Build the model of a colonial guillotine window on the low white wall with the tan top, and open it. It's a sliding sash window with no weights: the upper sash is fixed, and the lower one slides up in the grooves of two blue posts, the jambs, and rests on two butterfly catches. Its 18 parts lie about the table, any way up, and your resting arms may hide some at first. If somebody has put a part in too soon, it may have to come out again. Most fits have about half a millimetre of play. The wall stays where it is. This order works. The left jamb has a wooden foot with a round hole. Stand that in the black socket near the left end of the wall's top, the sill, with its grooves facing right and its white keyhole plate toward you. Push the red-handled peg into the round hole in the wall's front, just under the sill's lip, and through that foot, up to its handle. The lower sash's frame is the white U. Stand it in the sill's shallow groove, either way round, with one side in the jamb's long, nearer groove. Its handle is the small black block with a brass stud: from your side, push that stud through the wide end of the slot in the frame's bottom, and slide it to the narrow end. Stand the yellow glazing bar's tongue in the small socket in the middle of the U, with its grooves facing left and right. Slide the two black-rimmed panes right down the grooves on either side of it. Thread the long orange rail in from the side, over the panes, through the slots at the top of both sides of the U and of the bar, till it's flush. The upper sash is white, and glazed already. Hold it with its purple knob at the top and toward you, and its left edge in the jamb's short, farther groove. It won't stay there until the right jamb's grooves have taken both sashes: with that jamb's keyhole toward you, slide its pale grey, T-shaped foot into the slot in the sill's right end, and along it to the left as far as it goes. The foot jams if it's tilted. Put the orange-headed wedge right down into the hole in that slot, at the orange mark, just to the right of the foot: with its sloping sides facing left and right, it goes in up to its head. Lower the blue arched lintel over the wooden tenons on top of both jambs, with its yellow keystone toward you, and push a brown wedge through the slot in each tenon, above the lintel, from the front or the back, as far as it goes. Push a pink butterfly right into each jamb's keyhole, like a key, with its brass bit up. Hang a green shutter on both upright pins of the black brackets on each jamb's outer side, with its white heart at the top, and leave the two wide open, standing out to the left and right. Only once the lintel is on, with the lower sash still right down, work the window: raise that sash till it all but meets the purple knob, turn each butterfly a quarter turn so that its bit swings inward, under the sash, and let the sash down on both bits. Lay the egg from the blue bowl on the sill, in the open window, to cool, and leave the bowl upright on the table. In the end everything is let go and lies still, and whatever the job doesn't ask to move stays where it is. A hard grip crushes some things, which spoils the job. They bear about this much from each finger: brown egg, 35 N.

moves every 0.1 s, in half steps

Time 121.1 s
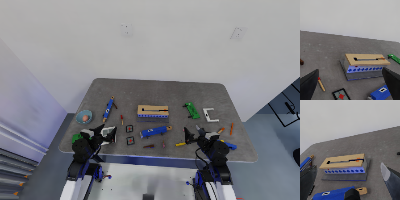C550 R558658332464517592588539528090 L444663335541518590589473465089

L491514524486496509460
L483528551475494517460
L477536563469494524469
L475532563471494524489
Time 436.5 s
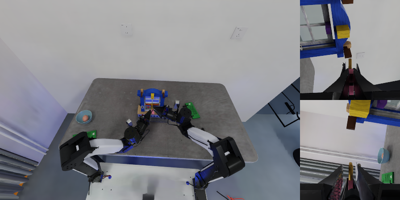C550 R505653362410494543500599515017 L502654356545484588498401483006

R512504495
R523504489
R533504484
R533502484
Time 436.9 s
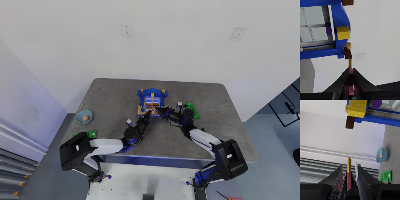C550 R509654360410494543500599514017 L502654356545484588499401483006

R538504490514502491500 L506510506503494516495
R542506496525502481500 L515522511506490530495
R544510498535502474500 L519532515506488540495
R544514496535502472500 L519534515506488542495
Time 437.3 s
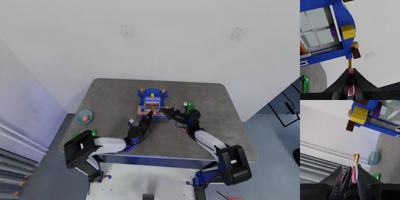C550 R517654359410496544509596527017 L504658358543488590514403481006

R544514496537504472500 L519532515508486542495
R544514496537504472500 L517532515508486542495
R544514496537502472500 L517532515508486542495
R544514496537502472500 L517532515506488540495
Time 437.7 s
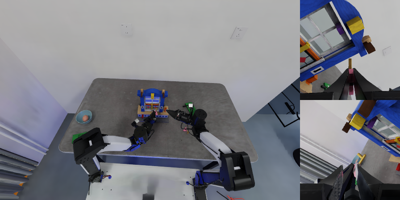C550 R525656358411502546525585546017 L508664361537494593539411478006

R544514496537502472500 L517532515506488542495
R544514496537502472500 L517532515506486542495
R544514496537502472500 L517532515506486542495
R544514496537502472500 L517534515506486542495
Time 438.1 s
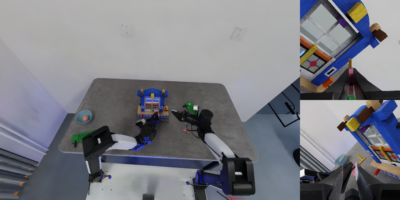C550 R535658358413507549541564565017 L513670364530499595565427479006

R544512496537502472500 L515532515506488542495
R544512496537502472500 L515532513506488542495
R542512496537502472500 L517532513508486540495
R544514496535502472500 L517534515508486542495
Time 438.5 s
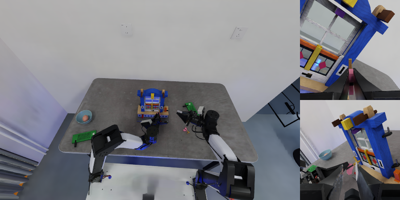C550 R544659358416510553552540576017 L516676367523502597583447482006

R544512496535502472500 L515530515506486542495
R544512494537502472500 L515528515506486540495
R544510494537502472500 L515530513506486540495
R544510496537502472500 L515534513506488542495
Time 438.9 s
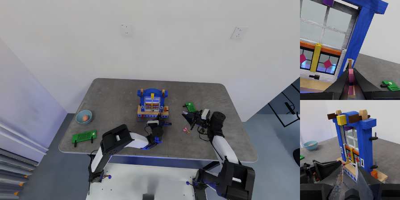C550 R552660357418512557558516580017 L519681369515502599593467486006

R526508497523500483500 L515530515508488540495
R508506496510498491500 L515526515506488536495
R500504496 L509518510503492526495
L505512512503494518495
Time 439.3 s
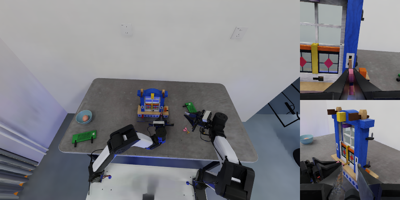C550 R555661357419513558558503581017 L522686372508501600599490492006

L505512514503496512495
L503512516503496510495
L501510516500496508495
L501510516500496508495
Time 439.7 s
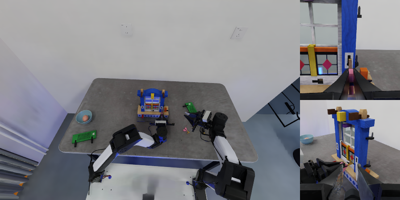C550 R555662357419513558558503581017 L523687374506500600600497494006

L501512514501496510495
L501512512500496508495
L498506506
L498504504
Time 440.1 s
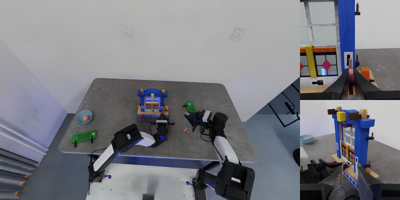C550 R555662356419513558558503581017 L524688376505499600600501495006

L498504502
L498504502
L498504502
L498504502
L498504502
hold
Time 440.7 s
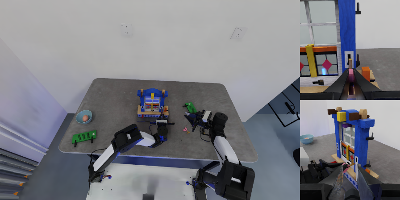C550 R555662356419513558558503581017 L523689376505499600600501495006

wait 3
L498500502
L498500504498498498495
L498500506
L500500508
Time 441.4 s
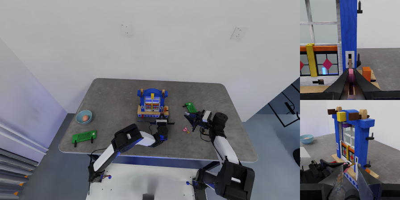C550 R555662356419513558558503581017 L523689377504500600600500496006

L501500510
L501500510
L501502510
L503502510
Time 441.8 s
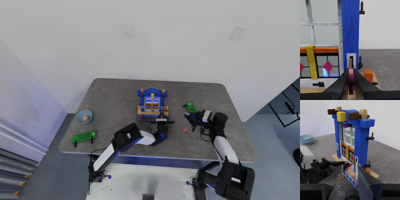C550 R555662356419513558558503581017 L523689379503500600600500497006

L503502510
L501502512
L501502512
L499500512
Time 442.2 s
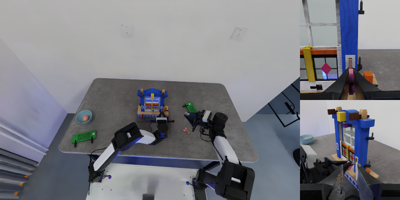C550 R555662356419513558558503581017 L523689381503500600600500497006

L500502506
L500502504
hold
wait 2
L500500506500502502495
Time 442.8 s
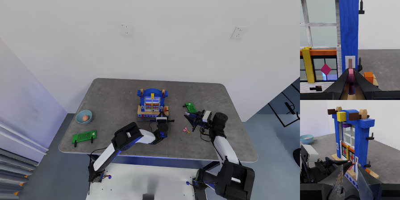C550 R555662356419513558558503581017 L523689381503500600600500497006

L501500510502502504495
L501500516
L501498516
L501498514
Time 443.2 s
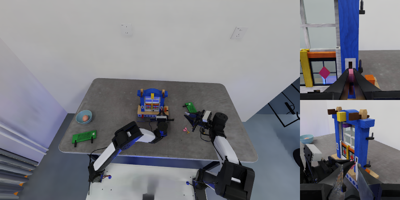C550 R555662356419513558558503581017 L523689384504500600600500496006

L501498514
L500500508
L500500506
L500500506
